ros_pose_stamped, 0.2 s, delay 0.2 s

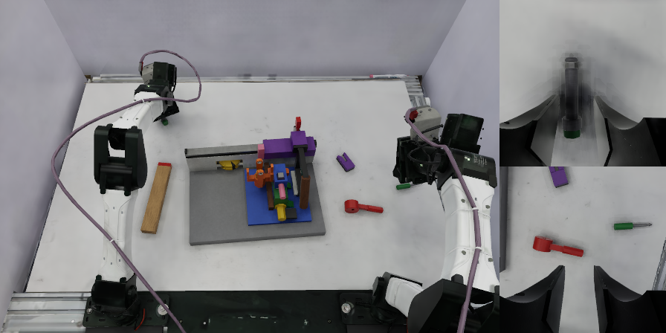R 274 -351 205, 64 12 -76, 18 -98 -1, 30. L 599 288 24, 59 31 -75, 46 -89 -1, 36. Camera -168 9 954, 52 0 -86, -1 -100 0
right_pose: {position: {x: 0.2742, y: -0.3510, z: 0.2049}, orientation: {x: -0.934, y: -0.083, z: -0.345, w: 0.034}}
right_gripper: {position: 0.0298}
left_pose: {position: {x: 0.5991, y: 0.2883, z: 0.0241}, orientation: {x: -0.908, y: -0.222, z: -0.344, w: 0.088}}
left_gripper: {position: 0.0361}

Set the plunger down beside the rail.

right_pose: {position: {x: 0.2742, y: -0.3511, z: 0.2050}, orientation: {x: -0.934, y: -0.084, z: -0.345, w: 0.033}}
right_gripper: {position: 0.0296}
left_pose: {position: {x: 0.5991, y: 0.2872, z: 0.0232}, orientation: {x: -0.908, y: -0.219, z: -0.346, w: 0.087}}
left_gripper: {position: 0.0000}
